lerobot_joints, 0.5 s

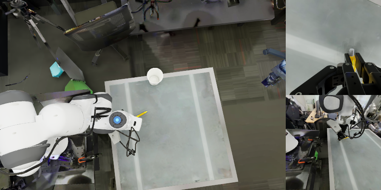R joints 13 14 -2 -154 17 171 -30, 418 62 31, 5 4 -100, -39 92 2, 14. Camera 496 -25 1256, 2 18 -98, 99 -12 0
{"j1.pos": 13.2, "j2.pos": 13.7, "j3.pos": -2.3, "j4.pos": -153.7, "j5.pos": 16.8, "j6.pos": 170.7, "j7.pos": -29.8, "grip.pos": 16}

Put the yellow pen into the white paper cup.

{"j1.pos": 15.8, "j2.pos": 11.1, "j3.pos": -6.9, "j4.pos": -134.5, "j5.pos": 15.7, "j6.pos": 137.2, "j7.pos": -7.0, "grip.pos": 0}
